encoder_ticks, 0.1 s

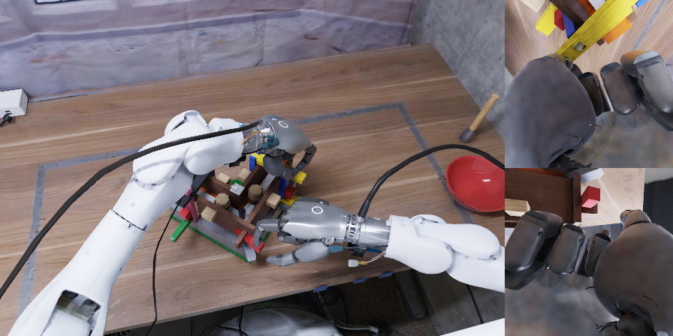R joints -74 -61 -17 -123 -26 23 0, 332 0 164, -1 69 -73, -81 -43 -40, 25, tips -31 -140 247, -30 -176 249, -8 -135 151, 11 -139 143, 32 -146 135. L joints 21 27 44 -103 38 -18 -52, 480 -109 190, -9 -22 -97, 67 -74 11, 0, tips -17 163 231, -17 167 233, 0 141 147, 18 144 139, 35 150 128. Camera 48 86 883, 55 -12 -83, -21 -98 0
1207,1352,1853,648,1749,2309,2047,25,-31,-140,247,-30,-176,249,-8,-135,151,11,-139,143,32,-146,135,2284,2350,2549,877,2485,1838,1460,0,-17,163,231,-17,167,233,0,141,147,18,144,139,35,150,128

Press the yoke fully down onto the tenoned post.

1207,1352,1853,648,1749,2309,2047,25,-31,-140,247,-30,-176,249,-8,-135,151,11,-139,143,32,-146,135,2290,2351,2554,883,2494,1835,1471,0,-17,163,231,-17,167,233,0,141,147,18,145,138,35,150,128
